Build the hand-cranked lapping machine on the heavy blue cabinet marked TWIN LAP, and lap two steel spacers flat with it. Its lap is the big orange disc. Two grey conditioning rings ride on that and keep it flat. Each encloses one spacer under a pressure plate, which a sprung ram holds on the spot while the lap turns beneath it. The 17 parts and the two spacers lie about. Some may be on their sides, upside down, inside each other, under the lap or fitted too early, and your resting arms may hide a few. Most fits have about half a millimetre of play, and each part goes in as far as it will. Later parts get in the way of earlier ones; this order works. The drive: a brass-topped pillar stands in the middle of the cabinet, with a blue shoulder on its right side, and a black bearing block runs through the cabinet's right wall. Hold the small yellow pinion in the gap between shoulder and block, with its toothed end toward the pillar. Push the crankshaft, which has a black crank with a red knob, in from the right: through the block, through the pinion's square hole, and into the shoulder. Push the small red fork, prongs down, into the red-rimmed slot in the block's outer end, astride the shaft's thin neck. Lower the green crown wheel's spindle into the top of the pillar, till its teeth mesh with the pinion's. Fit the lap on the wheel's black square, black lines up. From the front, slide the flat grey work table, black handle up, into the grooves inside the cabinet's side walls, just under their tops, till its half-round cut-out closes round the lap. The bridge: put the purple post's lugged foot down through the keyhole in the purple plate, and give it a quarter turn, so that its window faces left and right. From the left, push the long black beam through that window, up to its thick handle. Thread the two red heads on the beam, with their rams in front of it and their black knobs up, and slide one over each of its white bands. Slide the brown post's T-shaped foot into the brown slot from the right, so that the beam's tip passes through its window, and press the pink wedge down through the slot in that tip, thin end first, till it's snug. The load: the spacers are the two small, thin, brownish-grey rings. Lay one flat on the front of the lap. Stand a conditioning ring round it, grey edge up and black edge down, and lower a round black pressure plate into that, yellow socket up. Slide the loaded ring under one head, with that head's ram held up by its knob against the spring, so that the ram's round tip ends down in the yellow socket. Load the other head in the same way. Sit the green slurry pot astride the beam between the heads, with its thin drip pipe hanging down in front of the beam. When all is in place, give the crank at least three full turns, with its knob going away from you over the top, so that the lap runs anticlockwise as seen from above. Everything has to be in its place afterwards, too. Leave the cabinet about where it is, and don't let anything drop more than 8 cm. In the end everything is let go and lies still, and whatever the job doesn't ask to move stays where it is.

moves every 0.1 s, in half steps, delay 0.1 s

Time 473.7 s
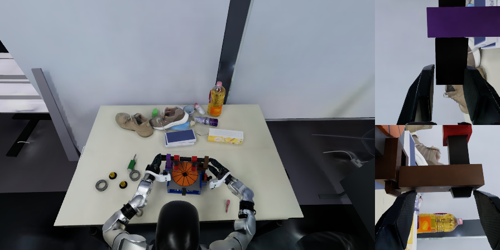C549 R535712374431500573502400502057e564706299 L475708379532501595499600500026e435713299

R506492504500506496500
R504492504501506490500
R504490504501504488500
R504490504502504496500
R504492504502504504500
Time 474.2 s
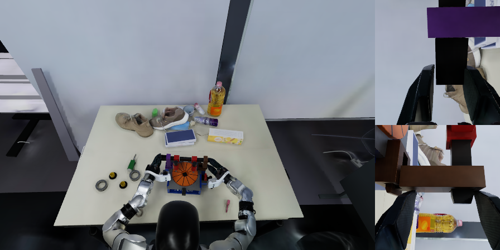C549 R534712375432505573495400502057e565706298 L475708379532500595499600500026e435713299

R502492504503504514500
R500494504502502522500
R498494502501502520500
R504494504501504516500
R504492504500504504500
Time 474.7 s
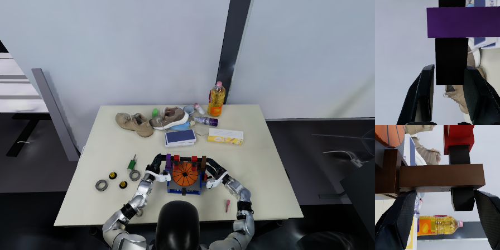C549 R532712375432500573502400502057e564707298 L475708379533501595499600500026e435713299

R504492504500504496500
R504492504501504490500
R504492504501504490500
R502494504500504496500
R502496502500504502500
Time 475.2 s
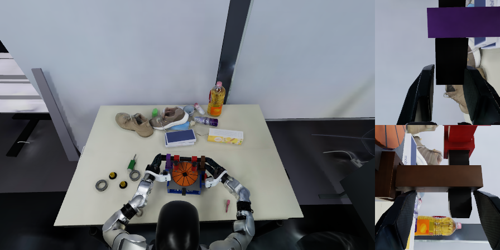C549 R531711375432504573496400501057e564707298 L475708379533500595499600500026e435713299

R504498502501504514500
R504498500501502520500
R504498500501502514500
R506496500500500504500
R504496500
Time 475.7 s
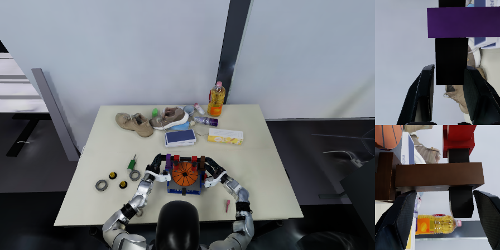C549 R531711375433501574500400501057e563708297 L475708379533500595499600500026e435713299

R504496500
R504496500
R504496500
R504496500
R504496500
R504496500
R504496502
R504496502
R504496502
R504496502
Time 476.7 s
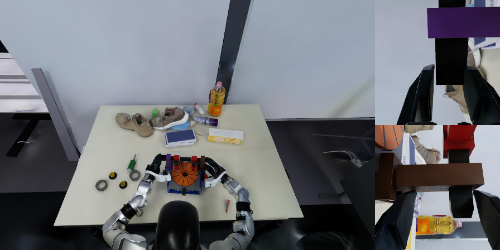C549 R530711375433501574500400501057e564708297 L475708379533500595499600500026e435713299

R504496502
R504496502
R512496497 L500500500500502500514
R519496491
R537498481 L498496500500500500513
R552500474 L496492502
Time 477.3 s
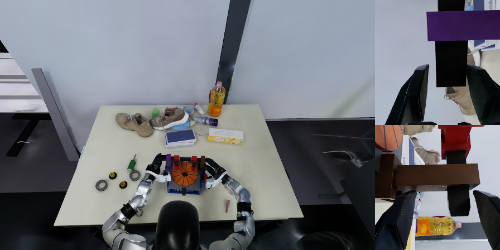C549 R532711374432501573500400501057e564707297 L476708379534501594498600500038e435713299

R550496476 L496488502500498498518
R539496481 L498482502502500498518
R525502488498504498500 L498480502502500498527
R522506492496504494500 L498480500502500498518
R519510489489500487500 L500480500502500498521
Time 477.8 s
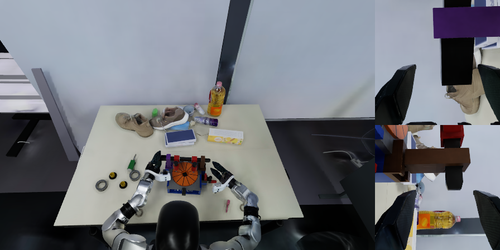C549 R538711369431502573500400502057e568706293 L475706379533502594498600499069e435713299

R521514486484498479500 L498482500502500498513
R523522478480494471500 L498486502502500498507
R522526474478492468500 L498490502
R524524472477492466500 L500492500
R524526470477492466500 L500494500
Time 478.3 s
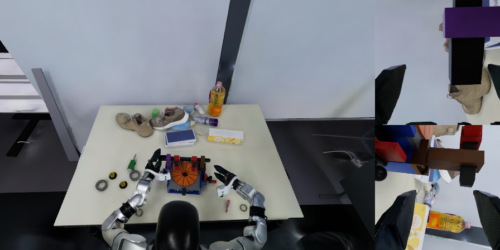C549 R542714364430524567480403513057e572701291 L475705379534501594498600499085e434712300

R524526470475492466495 L500494500
R526526470475492464495 L498494502
R528526470475492464493 L498496498
R528530470475492464500 L496496494
R528528470475492464494 L493498484
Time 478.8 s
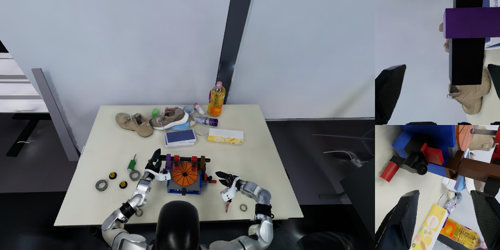C549 R546719357435553554453416526050e575694291 L476704379534501594498600500085e434712299

R532530470475494464500 L490502479
R532528470475494464495 L488502471
R532528470475496464500 L486498467
R532528470475494464494 L483494455
R532528468475494464495 L480492447
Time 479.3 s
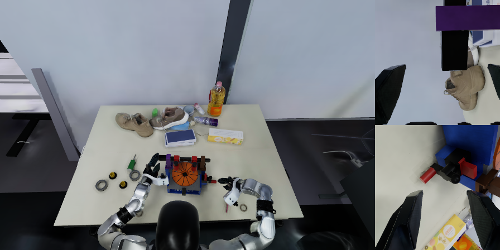C549 R550724350449578537429438533043e575689293 L473706373534502594498600498085e431712294

R532528468473494464494 L483488453
R534528468473496462500 L487486465
R530528468475494462500 L490490477502500496500
R532528468475494462500 L489498483496500494500
R532526468475494464500 L484510479485502487500
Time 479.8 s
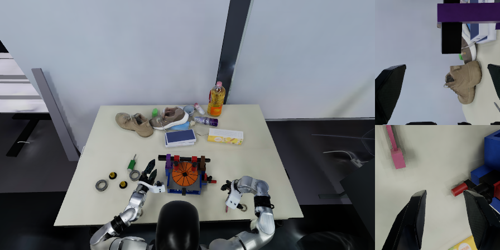C549 R555729344468593520414463534036e574686295 L470706365534502594499600499085e427712287

R532524470475496464500 L480522471477504484500
R528524472478496468500 L475530460468504478500
R524520474480498469500 L473528456466506474500
R521514482486500477500 L472528452464506471500
R515510489491502485500 L472526452464506471500
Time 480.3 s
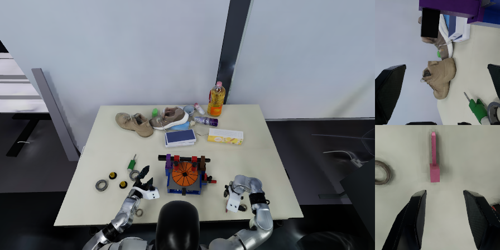C549 R560734337494600501405494530036e573684297 L464712357536517592512597477085e424709277

R512506495495504492500 L470526452464506471493
R508502499498504496500e500482500 L471526454464508471493
R506500502e500480500 L469528454464508471491
R510504499500506498500 L467528454464506471495
R512510497498506498500 L467530454462504471493
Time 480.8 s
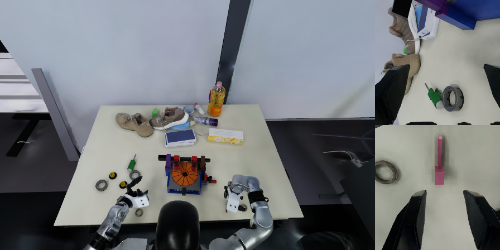C549 R560734336498600499404499528036e573682298 L458720346546534582528582450076e421704265

R512504501500506496500 L467530454462504471495
R512504501500506496500 L467532452462504471493
R512502503500506496500 L465532452462504471495
R512502503502506498500 L464532450462502471493
R512502503502506498500 L464532450462502471495
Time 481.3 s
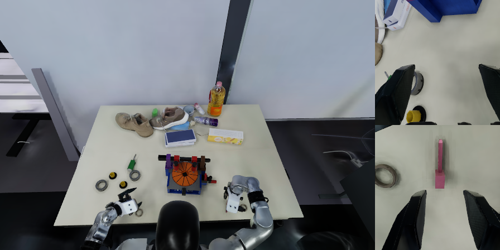C549 R560735335498600498404499528036e573682297 L452727336556545569538561430067e422701259

R512500503502506496500 L464534450460502469494
R512500503502506496500e500488500 L462534451460502469500
R510502503500508496500e500488500 L465534452462500471500
R514504501500508496500 L469528458466500476500
R512506501500506498500 L475524464472500480500
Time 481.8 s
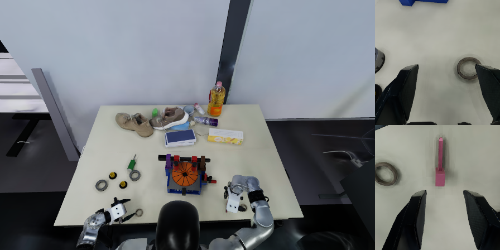C549 R560734335499600498404499528036e573680297 L445735325569551552544527414059e422700258

R510502503502506498500 L482514479483498487500
R512502503502506496500 L485510483485498489500
R512502503500506496500 L485510483485498489500
R512502503500506496500 L485510483485498489500
R512502503500506498500 L485510485487496489500
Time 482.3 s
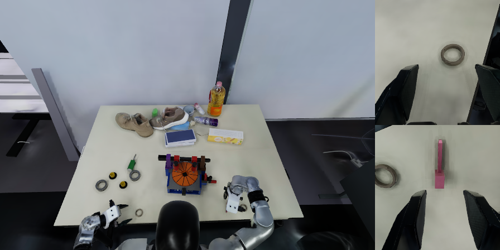C549 R560735335499600498404499528036e573680297 L443738320575551543543512411059e421700259

R512500503502506498500 L487510485489496491500
R510500505502506498500 L487508485489496491500
R510500505502506498500 L487508485489496491500
R510500505502506498500 L489506489491496493500
R510500505502506498500 L492504495496496494500
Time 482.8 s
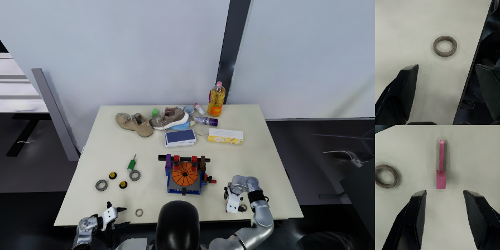C549 R560735335499600497404499528036e573680298 L441739317577550539543505410059e421701260

R510500505502506498500 L496502496498496496500
R510500505502506498500 L496500498498496496500
R510500505502506498500 L496500498498496496500
R510500505502506498500 L496500496498494496500
R508500503502506498500 L494500498498494496500
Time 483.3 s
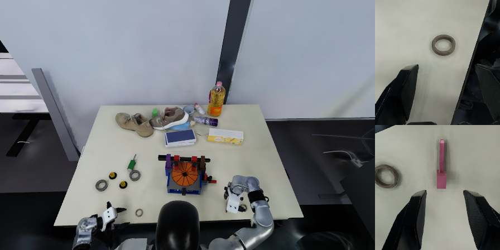C549 R560735335499600497404499528036e573680298 L441740317578550538542503410059e421701260

R506500502 L494500498498494496500
L494500498498496498500
L494500498498494498500
L496500498
L496500498
L496500498
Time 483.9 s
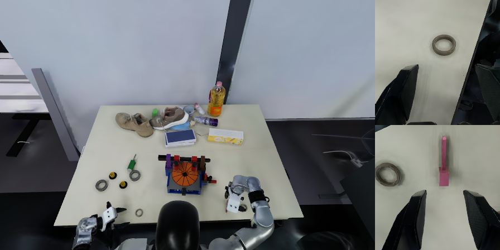C549 R561735336499600498405500531036e573680297 L441740317578549539543503410059e421701260

L494500496
L494500496
L494500496
R500506502 L494500496
R500512502 L494500496
R498522506502498498500 L496500500
R497530508 L496500500
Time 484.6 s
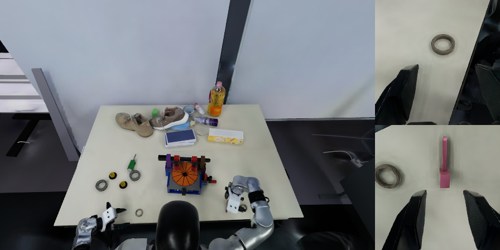C549 R562735336499600498405500531036e573681297 L441740316578549539544502410059e421701260

R497536508
R499536508502498500500
R500524506
R500520504
R500520502
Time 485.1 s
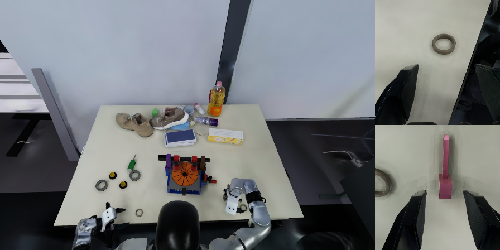C549 R561743337500600499404501530036e572685299 L440740317578549539544502410059e421701260

R498516502
R500510502
R498508502
R498506502
R498504502
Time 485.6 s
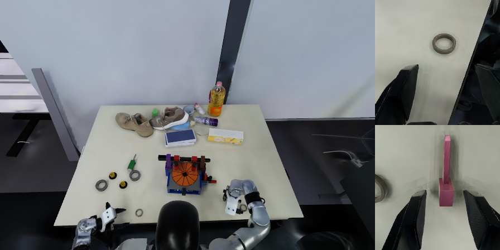C549 R561745337500600499404500530036e572686299 L440740317578549540545501411059e421701260

R498502500500500500463
R498500500500498500463
R498500500500498500478
R500500500500498500490
R498500500500500500490
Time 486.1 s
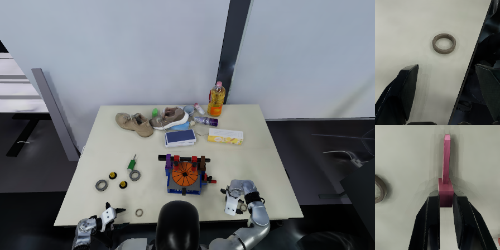C549 R561746337500600500405500530011e572686299 L440740317578549540545501411059e421701260

R498500500500500500490
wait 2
R500494500
R500488500
R498482500
R494478500
R494484500
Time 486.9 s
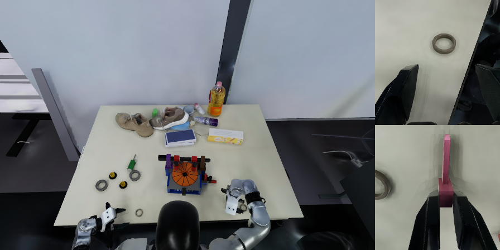C549 R562744337501600500405501531011e572686299 L440740317578549540545501411059e421701260

R496492500
R496496500
R496498500
R496498500
R496498500
R496498500
R496498502
R496498500
R496498500
R496498500
R496498500
R496498500
R496498502500504502490
R498498502502510502490
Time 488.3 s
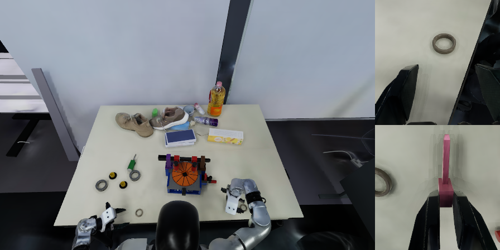C549 R562743337501600500405501530011e572685298 L440740317578549540545502411059e421701260

R498498502502524504490
R498500502502534504490
R494500504502540504490
R496500504502544504490
R496498504502546504490
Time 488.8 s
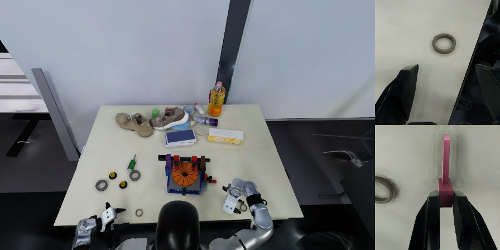C549 R562743337501600501413500549011e574685296 L440740317578549540545502411059e421701260

R498498504504546506490
R494498504504546506490
R496498506504548506490
R494498506504548504490
R498496506504550504490
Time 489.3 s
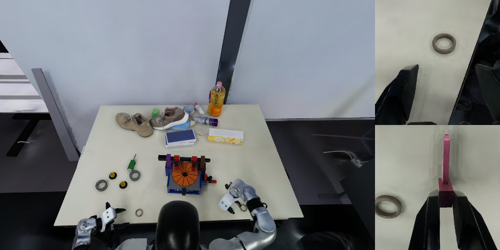C549 R563743338500600504435497576011e575685293 L440740317578549540545502411059e421701260

R498496506504550504490
R500496506504550506490
R500498506504548504490
R500498506504548504490
R500498504504548504490
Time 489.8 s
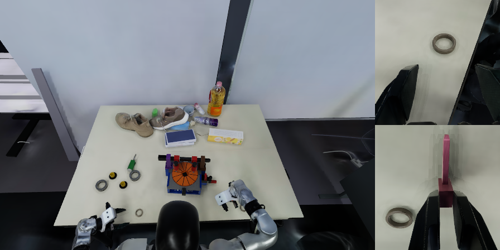C549 R563743339500600507467494594011e576685292 L440740317578549540545502411059e421701260

R498498504502548504490
R498498504504548504490
R498500506504548504490
R500498506504546504490
R500498506504544504490
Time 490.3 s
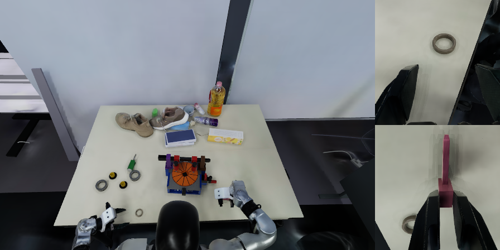C549 R564743339502600508502492600011e576686292 L440740317578549540545502411059e421701260

R500500506504542504490
R500502506504538502490
R500508504502526502490
R500512502502514500490
R500510502502506500490
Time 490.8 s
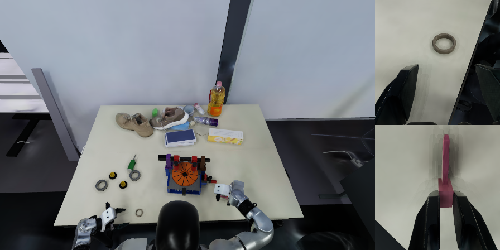C549 R564745340503600509528490595011e574688294 L440740317578549540545502411059e421701260

R500508504
R498504504
R498502504
R498502502502500502536
R498502502500500502536
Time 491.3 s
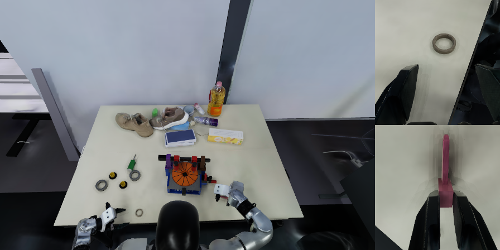C549 R564746340503599510530490595011e574689294 L440740317578549540545502411059e421701260

R496500502500500502527
R498498504502498500507
R496496504
R496496504
R496498504
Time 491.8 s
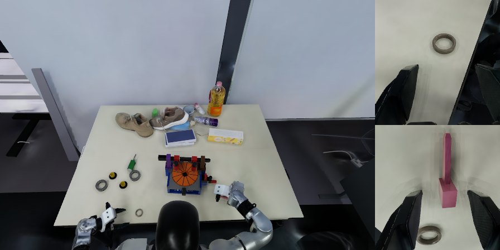C549 R564746339503599510531490595045e574689294 L440740317578549540545502411059e421701260

R498498504
R498498502
R498498502
R498498504
R496494496494500502500
R493492486486500505500
R491490481484500505500
R490490477484498505500
R492488478492498503500
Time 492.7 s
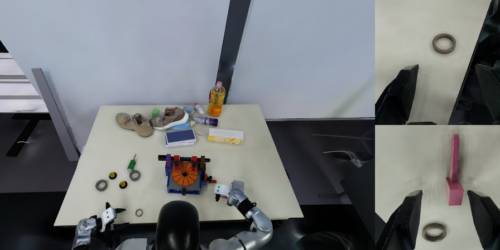C549 R563745338501600504531496595045e574689295 L440740317578549540545502411059e421701260

R491488481
R489490481
R489490483
R491492485
R493492488
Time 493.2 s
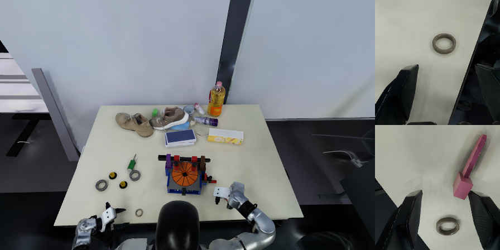C549 R562743332500600500530500595045e575687293 L440740317578549540545502411059e421701260

R496496494
R498498498
R498496502
R498492502502500504500
R502488504503500512500
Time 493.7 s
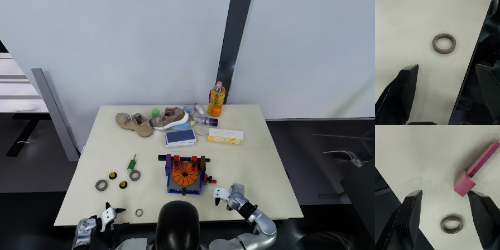C549 R561742331500600500531500595045e576686291 L440740317578549540545502411059e421701260

R504486506507500520500
R507490508510500529500
R507492514515498537500
R507492516515498541500
R505490520517498543500
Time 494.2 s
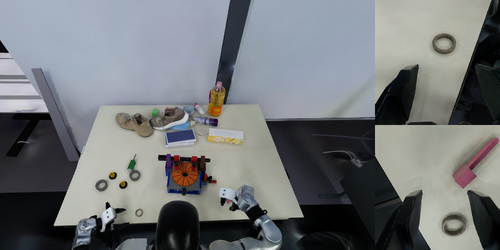C549 R564742331482598504532502595045e578685286 L440740317578549540545502411059e421701260

R507490520517498543500
R509490517517498541500
R507490514514498529500
R503490512512498527500
R505492510512500529500
